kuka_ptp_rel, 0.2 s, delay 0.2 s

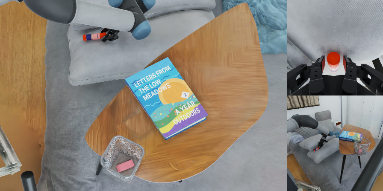R joints -159 -8 48 -90 -78 20, 530 402 195, -67 -2 -74, -4 -100 7, 39. Camera 622 -634 1600, 4 45 -89, 100 -8 0

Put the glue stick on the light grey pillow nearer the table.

PTP_REL {A1 -0.05, A2 -2.76, A3 1.55, A4 1.22, A5 -0.03, A6 -0.04}
GRIP(39.2)
